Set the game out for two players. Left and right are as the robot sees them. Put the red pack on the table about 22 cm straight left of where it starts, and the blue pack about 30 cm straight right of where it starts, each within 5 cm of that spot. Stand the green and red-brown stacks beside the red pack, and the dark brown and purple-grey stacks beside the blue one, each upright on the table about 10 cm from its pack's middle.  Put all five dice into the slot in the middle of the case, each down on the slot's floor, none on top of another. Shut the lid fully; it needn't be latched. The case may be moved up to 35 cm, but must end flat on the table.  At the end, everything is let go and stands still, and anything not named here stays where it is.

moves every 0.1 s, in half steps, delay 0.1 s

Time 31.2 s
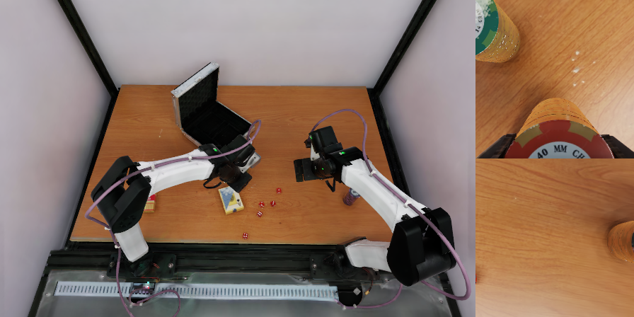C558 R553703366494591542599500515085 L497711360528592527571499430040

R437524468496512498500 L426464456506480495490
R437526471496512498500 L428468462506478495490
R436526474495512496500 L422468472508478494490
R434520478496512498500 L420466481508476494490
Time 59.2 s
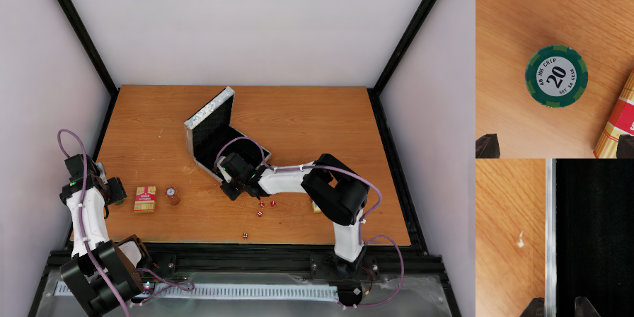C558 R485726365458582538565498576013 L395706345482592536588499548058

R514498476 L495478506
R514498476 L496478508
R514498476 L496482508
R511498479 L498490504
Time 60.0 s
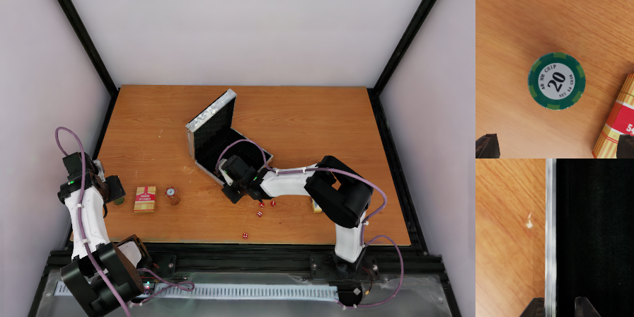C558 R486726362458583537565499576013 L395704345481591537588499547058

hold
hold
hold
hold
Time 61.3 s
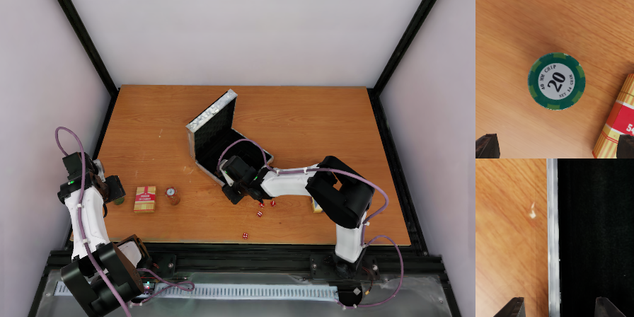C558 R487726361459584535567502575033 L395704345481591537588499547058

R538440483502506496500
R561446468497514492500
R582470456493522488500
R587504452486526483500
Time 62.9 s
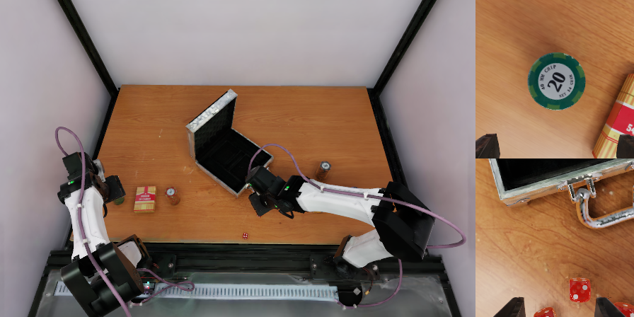C558 R512715345474590536584503554033 L395704345481591537588499547058

R533516487497510490500
R530516489497510490500
R525516493497508490500
R519516495499506488500
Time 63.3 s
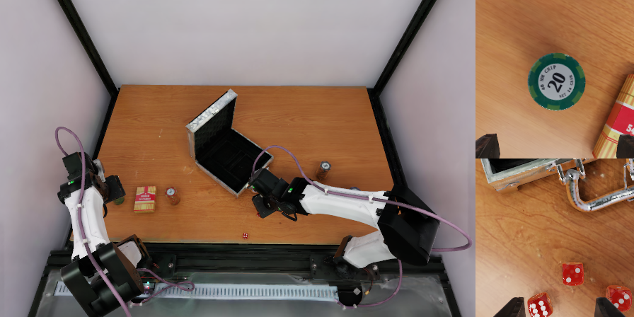C558 R515715344476590535586503552033 L395704346481591537588499547058

R518516496500504490500
R516516498500504490500
R516516498500504490500
R513514497498502491500
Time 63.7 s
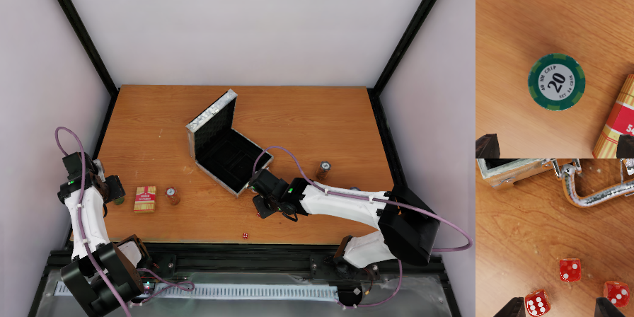C558 R516715343477591536586502550033 L395704346481591537588499547058

R510512497499502493500
R509512498
R504510499
R503506500
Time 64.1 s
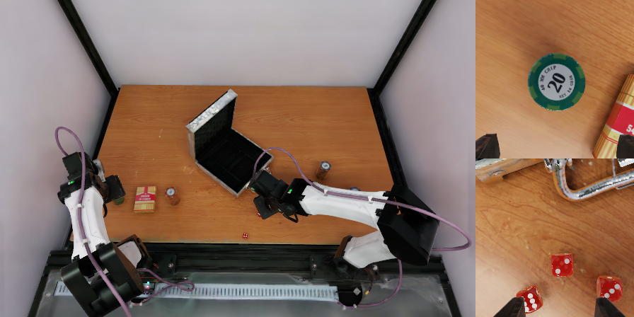C558 R517717343480591536587499550033 L395704346481591537588499547058

hold
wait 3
R495516506500496500500
R491530512500492500500
R489540516500490503500
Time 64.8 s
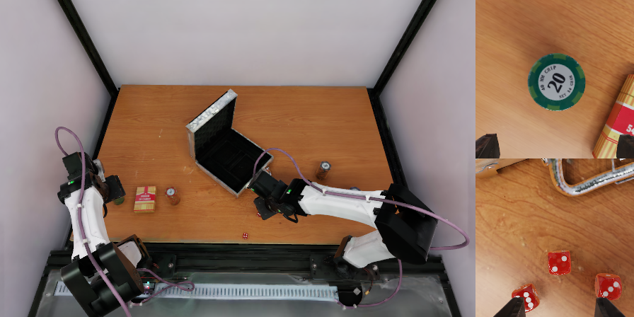C558 R517718343482592535587498550033 L395704346481591537588499547058

R486538518501488504500
R480526520503490508500
R475516520505490509500
R474512515503492510500
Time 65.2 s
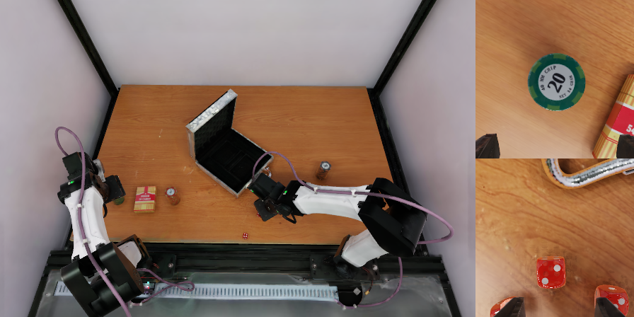C558 R518725344483593534585497552033 L395704346481591537588499547058

R478512514502492509500
R480512513502492509500
R481514512501492507500
R483512511501494507500
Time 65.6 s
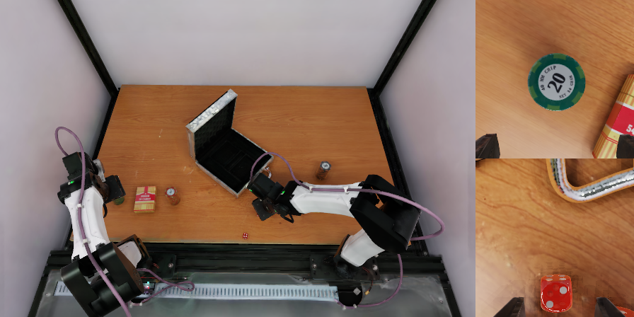C558 R517728346482592534585497553033 L395704346481591537588499547058

R485504509502494506500
R486500508502494506500
R486496505502494506500
R488498504502494506500
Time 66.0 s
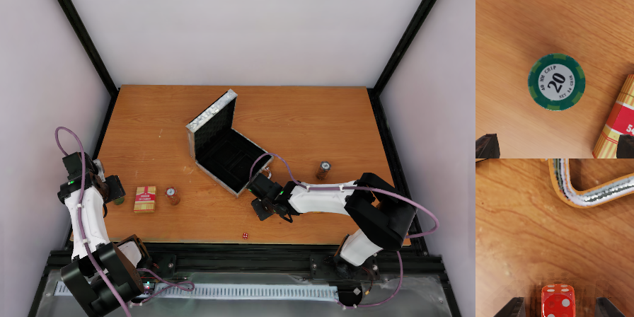C558 R516729346481592534585498553033 L395704346481591537588499547058

R489498506502496506500
R491498505501496504500
R494498502
R496498501
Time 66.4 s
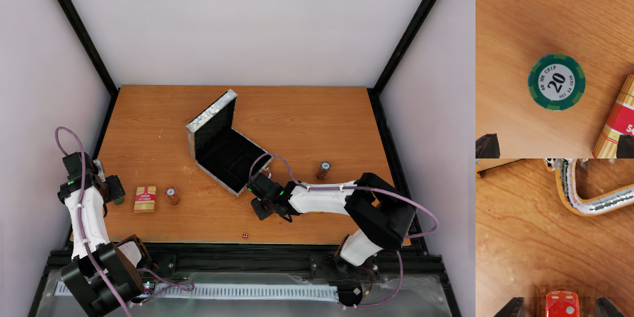C558 R515728347479592534584499555033 L395704346481591537588499547058

hold
hold
hold
hold
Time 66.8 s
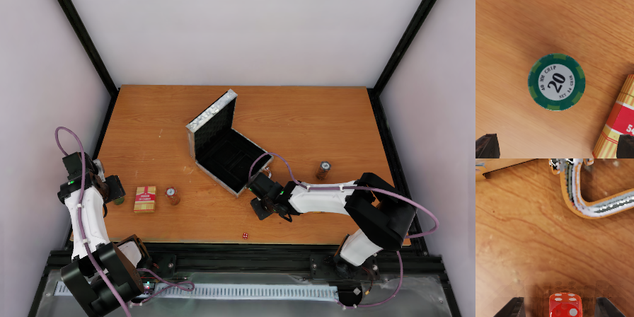C558 R515728347478592534583499555033 L395704346481591537588499547058

R500500500500500500467
R500500500500500500467
R500500500500500500482
R500500500500500500486
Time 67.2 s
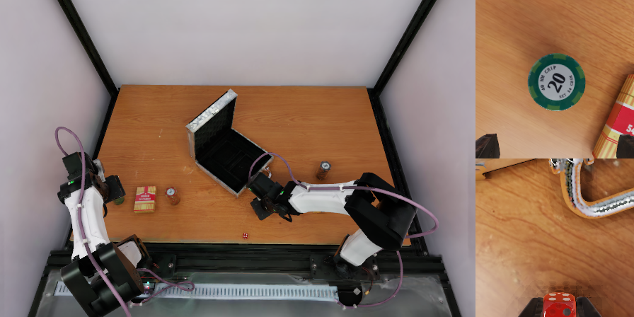C558 R515728347479592534583499555014 L395704346481591537588499547058

R500500500500500500486
R500500500500500500486
R496476505
R493452508
R480422526500498500490
R466396544501494502490
R454408558501488502490
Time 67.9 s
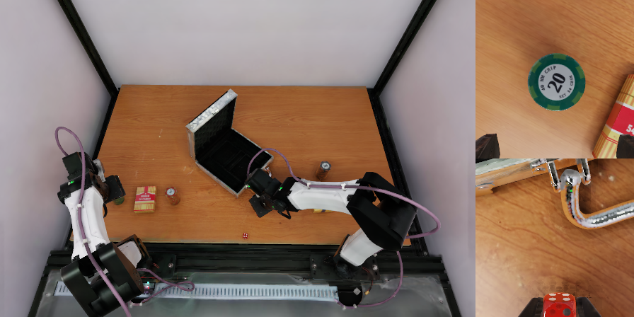C558 R511721350478591534583499555014 L395704346481591537588499547058

R455436560499484498490
R461472551495480494490
R462498549493478491490
R455500553494478492490
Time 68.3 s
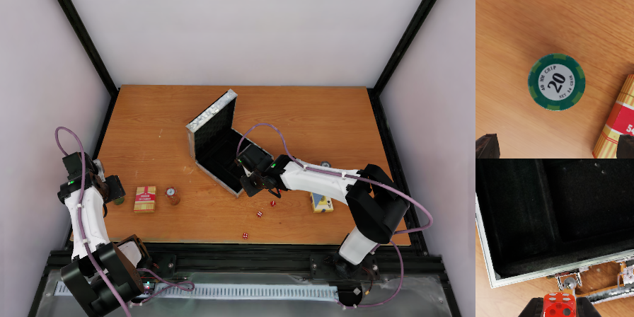C558 R504713362475591534580500560014 L395704346481591537588499547058

R450492556498478497490
R445492560499478498490
R449494558497478500490
R452496555497478500490
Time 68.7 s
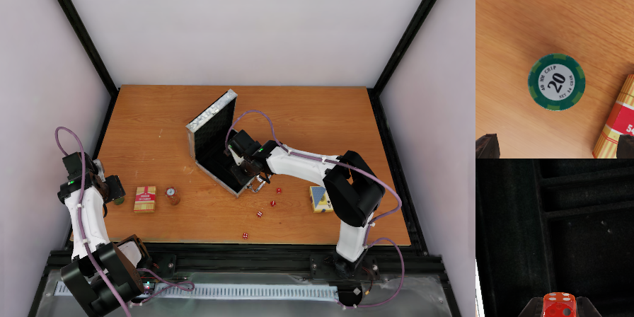C558 R496714371473591531575499566014 L395704346481591537588499547058

R464496538496482498490
R472504526496486498490
R478508517496488498490
R479510516499490498490
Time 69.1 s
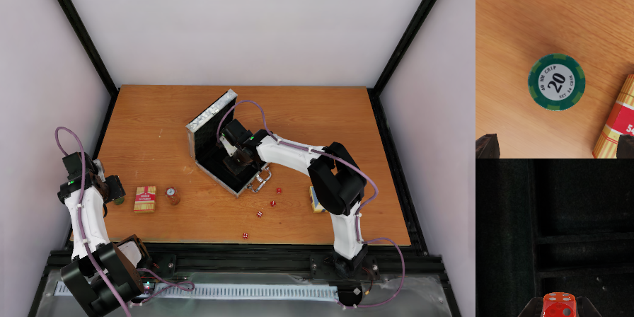C558 R490715379471591529570499572014 L395704346481591537588499547058

R484510515499492498490
R485504514499494498490
R484498515
R485496517500496503490
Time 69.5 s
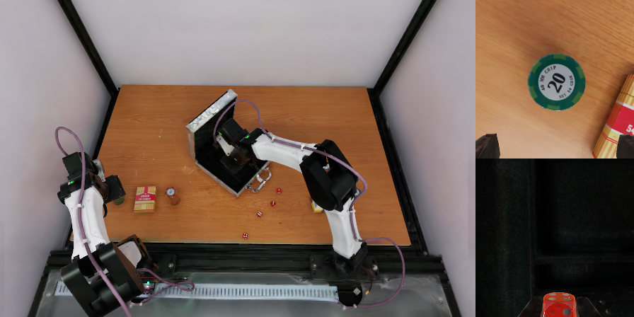C558 R488718381471592528568499574014 L395704346481591537588499547058

R487500513
R489502511498494501490
R487498510
R489494506
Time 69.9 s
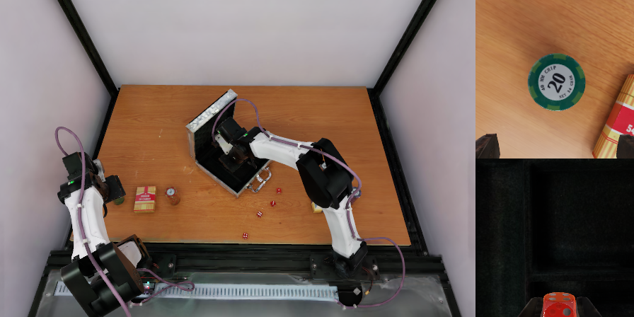C558 R487720383471592527566499575014 L395704346481591537588499547058

R492490503
R494488502
R494488502
R494488502
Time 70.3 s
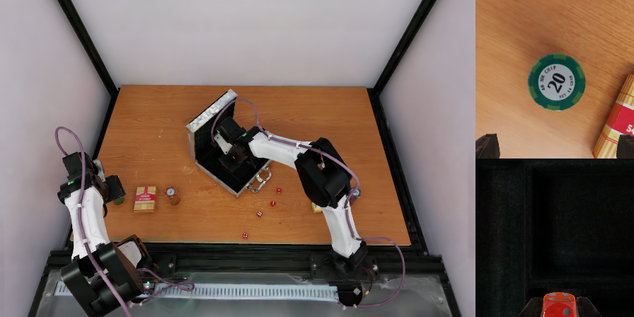C558 R486720383471592527566499575014 L395704346481591537588499547058

R497490502
R500496500
hold
R503502498
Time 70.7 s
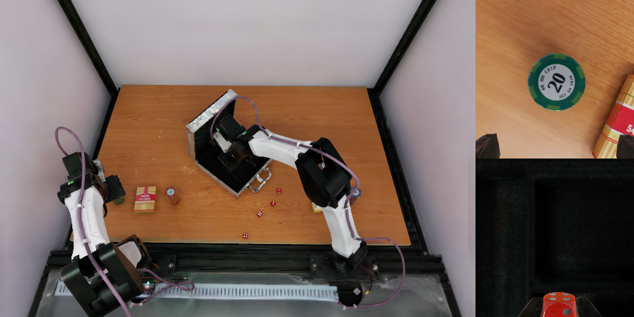C558 R486718384470591527565500576014 L395704346481591537588499547058

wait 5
R500500497
R502504499499500498490
R502508499
R502512496
R502514496498500497490
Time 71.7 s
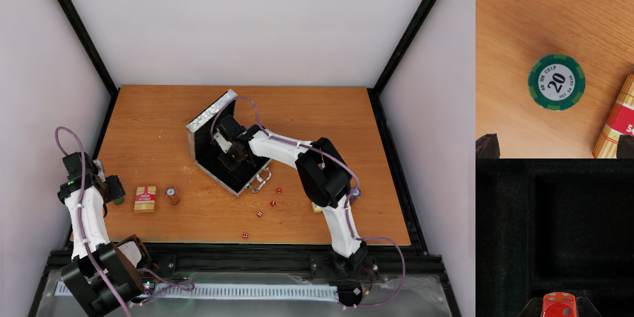C558 R486719384470592526565500576014 L395704346481591537588499547058

R502518496
R502520496496500495490
R503520498
R503518498
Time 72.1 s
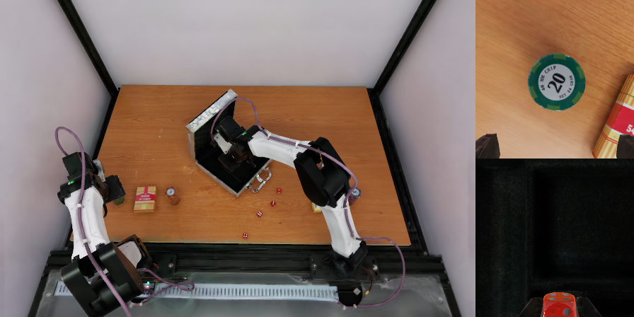C558 R486721383471593525565500576014 L395704346481591537588499547058

R503514498498500497490
R503514498
R503516498
R503518498498502497490
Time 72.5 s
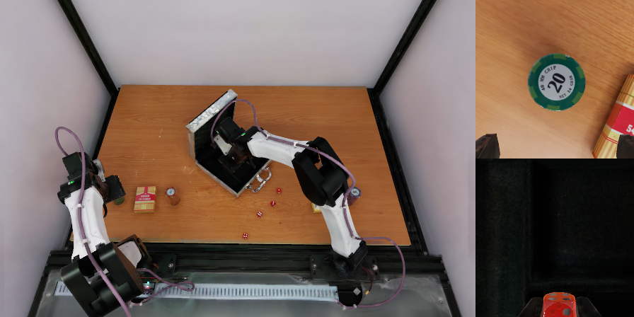C558 R487723383472593524565500576014 L395704346481591537588499547058

R503516498
R503512498
R502508499
R502506499
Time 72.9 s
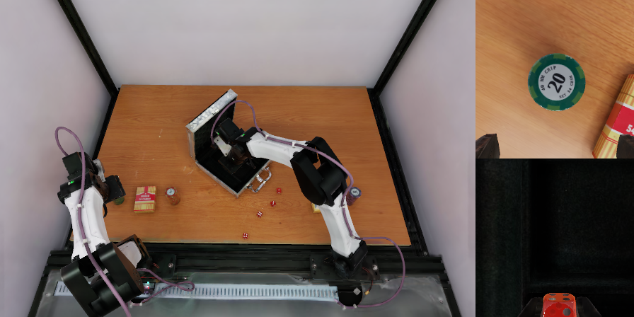C558 R487724383473593523565500576014 L395704346481591537588499547058

R502504499
R502504499
R502504499
R502504499
R500504497
R500504497
R500504497
R502504499
R502504499
R502504499499500498514
R502504499499500498513
R502502499500500500512
hold
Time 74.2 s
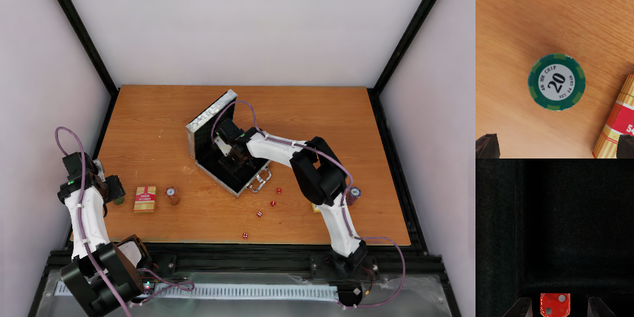C558 R487725383474594523566500575026 L395704346481591537588499547058

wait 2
R500486500
R499474498
R511456479
R524438456
R540434434500498503500
R550436418501496502500
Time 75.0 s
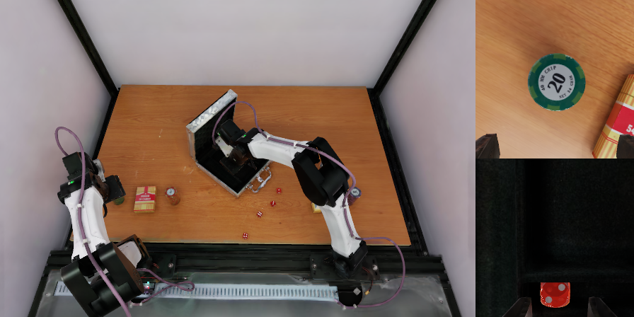C558 R490723381474594523566500575026 L395704346481591537588499547058

R539446424504496505500
R534458426505494506500
R533466429506496508500
R531470435509496508500
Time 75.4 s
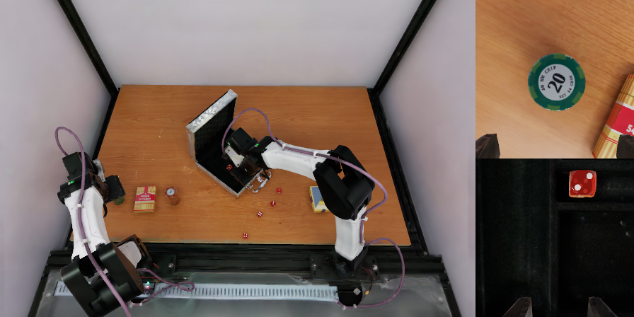C558 R500719366476595520565500576026 L395704346481591537588499547058

R529466437510496510500
R526466439511496511500
R525470440511496511500
R528472438510498510500
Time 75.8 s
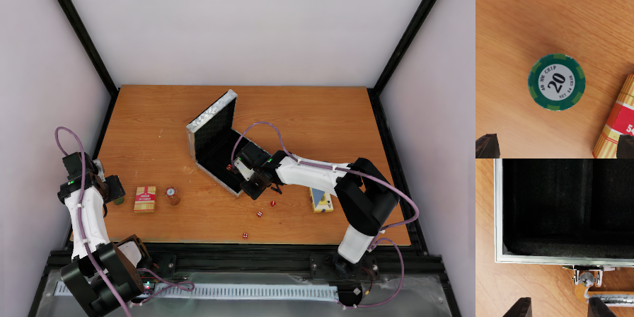C558 R507718354473594520563501578026 L395704346481591537588499547058

R527474441510498510500
R528478445509498508500
R520480464511500507500
R515486473509500505500
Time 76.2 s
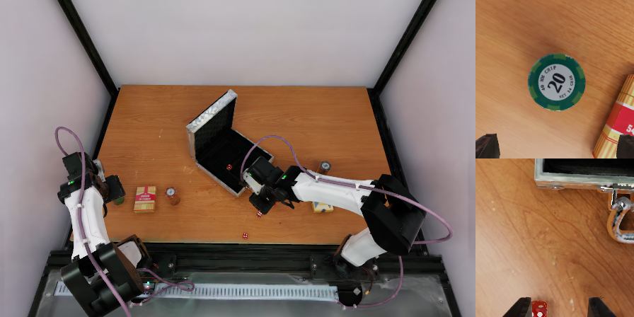C558 R512717344471593520561502579026 L395704346481591537588499547058

R511490479509500505500
R513494477508500504500
R511492481509500505500
R506488488509500505500
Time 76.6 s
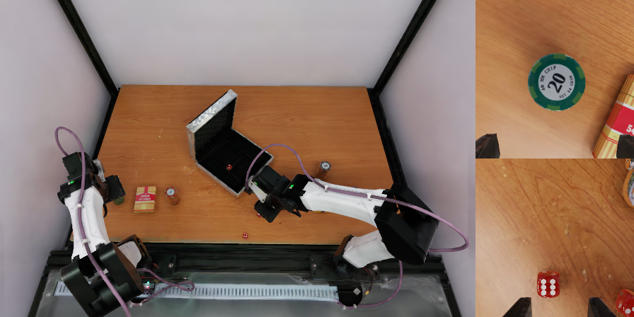C558 R515718338470593521561502579026 L395704346481591537588499547058

R504488492509500505500
R502490493508500504500
R502490493508500504500
R502490493506500505500
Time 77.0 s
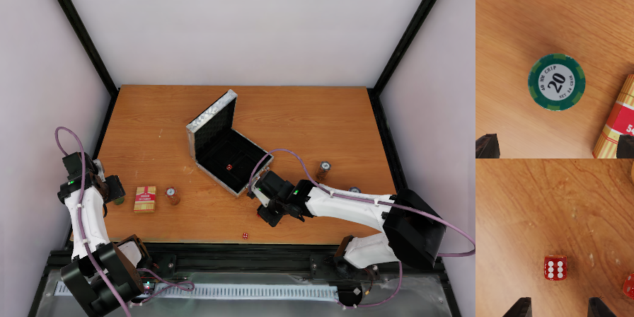C558 R517718336470593521561501580026 L395704346481591537588499547058

R501490494506502505500
R497488500506502505500
R495486504508500504500
R493486508508500504500
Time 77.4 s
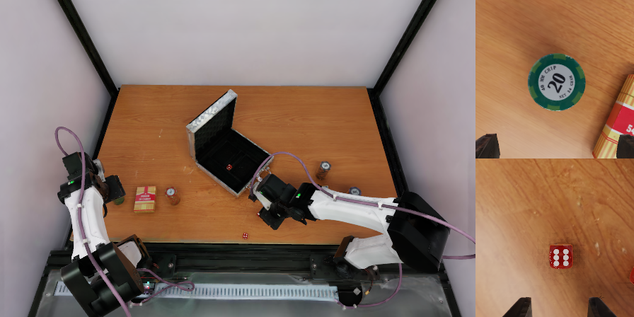C558 R518718334470593521561502579026 L395704346481591537588499547058

R493488508508500504500
R495488506508500504500
R495488506507500502500
R496492505
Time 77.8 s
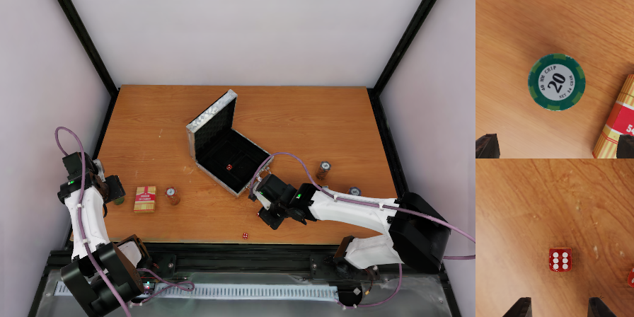C558 R517717335468592524561500579026 L395704346481591537588499547058

R498496504
hold
hold
hold
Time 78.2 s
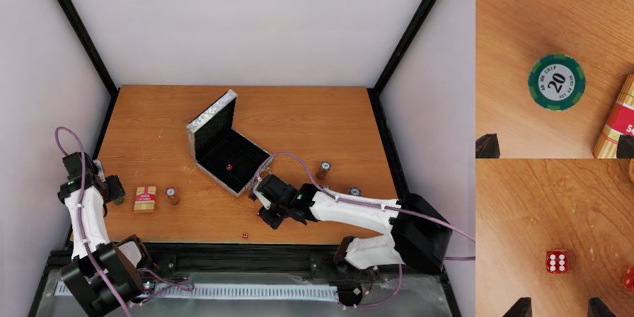C558 R517717335469592525561499579026 L395704346481591537588499547058

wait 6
R491516505500498503508
R485532507500498503508
R483542508498498501505
R486548505
R491544502
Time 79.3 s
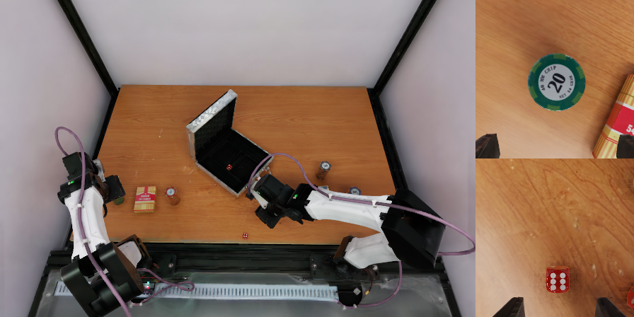C558 R514721337468591525561499579033 L395704346481591537588499547058

R496538501
R499534498
R500530497
R502532496
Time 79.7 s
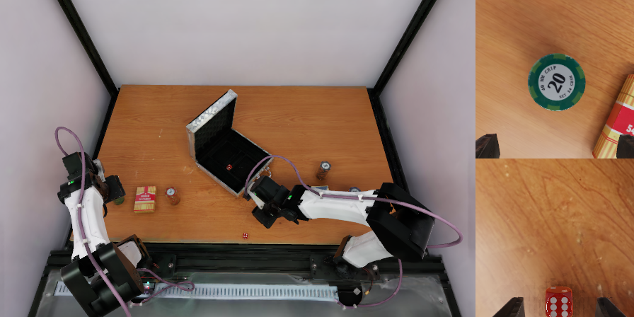C558 R512724338468591526561499579033 L395704346481591537588499547058

R502532496
R504530495
R507526492
R510520490
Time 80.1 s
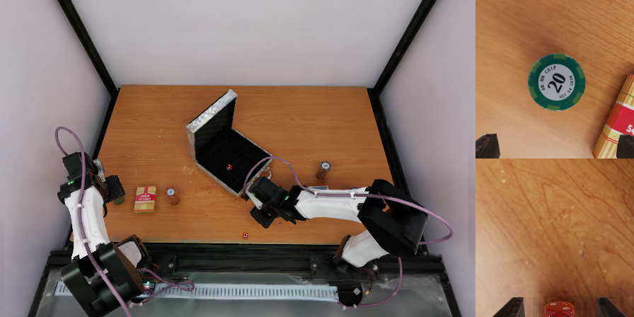C558 R511726339467591526561499579033 L395704346481591537588499547058

R511518489
R511518489
R513518487
R513516490
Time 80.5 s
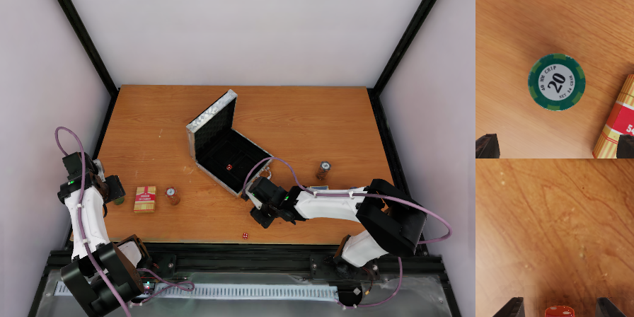C558 R512727339467591526561499579033 L395704346481591537588499547058

R508510494
R503504498
hold
hold
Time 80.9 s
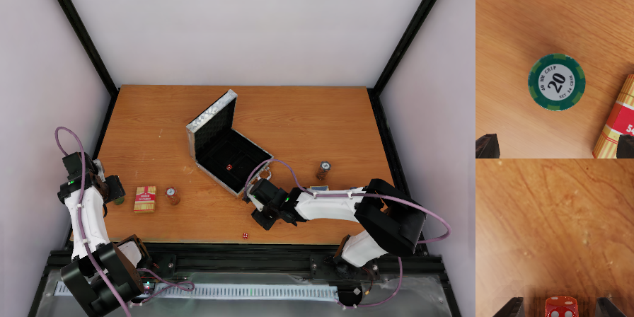C558 R513728338468592524561500579033 L395704346481591537588499547058

hold
hold
R500500500502498499466
R500500500502498499466
R500500500502498499482
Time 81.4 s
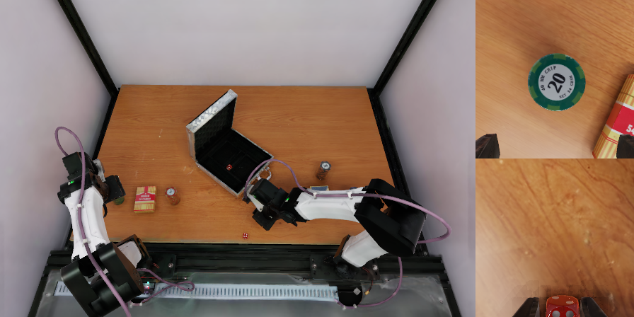C558 R513728338468592524561500579016 L395704346481591537588499547058

R501500502500500500486
R501500502500500500486
R500500500500500500486
R495476509
R489452521
R476422551
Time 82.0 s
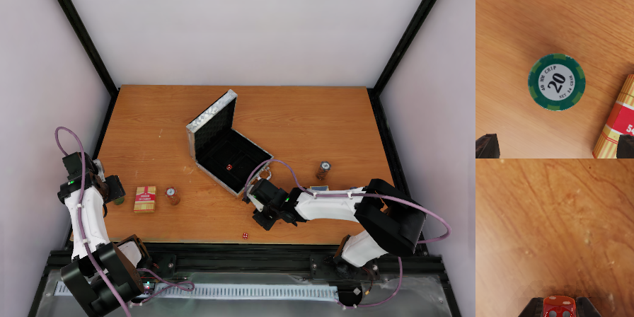C558 R513728338469592524560499580014 L395704346481591537588499547058

R460396579501502502490
R458410589501504502490
R466448580
R476482567491502492490
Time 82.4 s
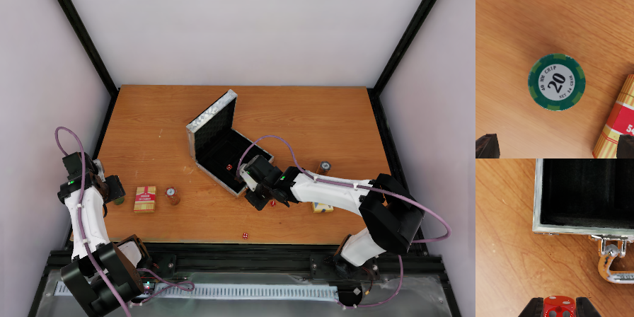C558 R504713353465589529562499578014 L395704346481591537588499547058

R489494541491500492490
R481488550495500496490
R473484559497500500490
R462484578497502500490
